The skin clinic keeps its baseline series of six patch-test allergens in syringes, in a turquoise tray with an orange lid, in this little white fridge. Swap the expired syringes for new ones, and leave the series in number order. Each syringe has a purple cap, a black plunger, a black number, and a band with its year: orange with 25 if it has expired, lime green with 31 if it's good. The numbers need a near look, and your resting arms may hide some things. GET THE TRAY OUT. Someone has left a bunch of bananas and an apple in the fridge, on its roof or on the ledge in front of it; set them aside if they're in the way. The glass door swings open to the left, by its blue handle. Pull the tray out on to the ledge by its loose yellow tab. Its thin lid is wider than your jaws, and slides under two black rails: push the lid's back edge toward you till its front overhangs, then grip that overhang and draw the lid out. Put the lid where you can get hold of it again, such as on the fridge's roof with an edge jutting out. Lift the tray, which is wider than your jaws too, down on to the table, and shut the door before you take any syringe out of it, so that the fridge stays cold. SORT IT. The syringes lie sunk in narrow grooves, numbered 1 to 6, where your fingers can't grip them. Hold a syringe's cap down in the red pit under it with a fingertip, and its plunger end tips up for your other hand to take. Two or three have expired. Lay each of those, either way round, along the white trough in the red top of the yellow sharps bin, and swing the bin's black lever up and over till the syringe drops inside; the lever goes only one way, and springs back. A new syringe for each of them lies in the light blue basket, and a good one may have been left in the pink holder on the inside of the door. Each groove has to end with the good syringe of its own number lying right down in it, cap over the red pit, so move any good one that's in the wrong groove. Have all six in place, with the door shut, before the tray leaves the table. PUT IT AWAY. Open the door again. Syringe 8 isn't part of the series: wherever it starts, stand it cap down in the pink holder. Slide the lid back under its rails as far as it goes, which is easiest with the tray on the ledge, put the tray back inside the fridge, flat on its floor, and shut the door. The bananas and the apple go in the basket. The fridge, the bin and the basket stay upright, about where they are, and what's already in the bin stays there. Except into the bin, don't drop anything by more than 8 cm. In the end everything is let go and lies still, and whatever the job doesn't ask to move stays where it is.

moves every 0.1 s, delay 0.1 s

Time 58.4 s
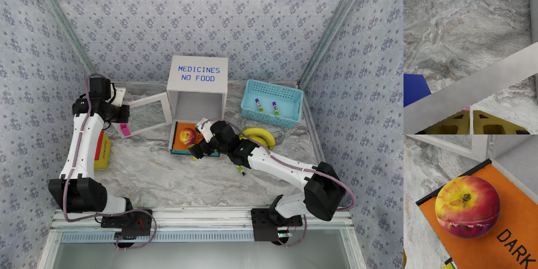C560 R498698362437558552564500577092 L425683377504586551600500493000

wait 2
R491505504501501500500
R480510507
R474516513501501501500
R474518515
R476517517
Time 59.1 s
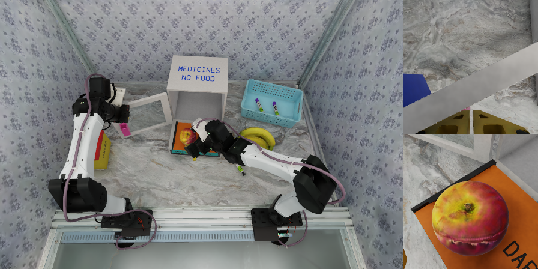C560 R492704365437559551563500578092 L425683377504586551600500493000

R476515517502502502500
R479512515502502502500
R483510512
R490504506
R494500502
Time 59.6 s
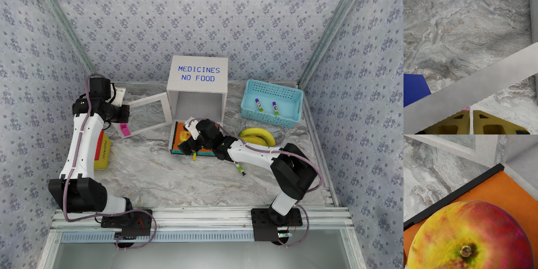C560 R485711371437558551563500578092 L425683377504586551600500493000

R497498500
R497499499
R498500499
R499501499
hold
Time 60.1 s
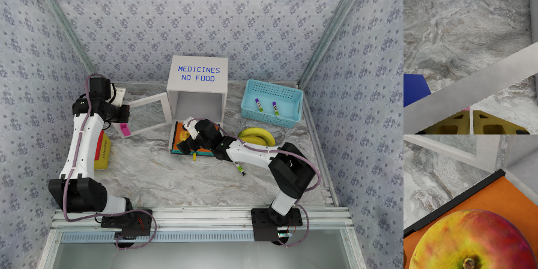C560 R484710371436557552563500577092 L425683377504586551600500493000

hold
hold
hold
hold
hold
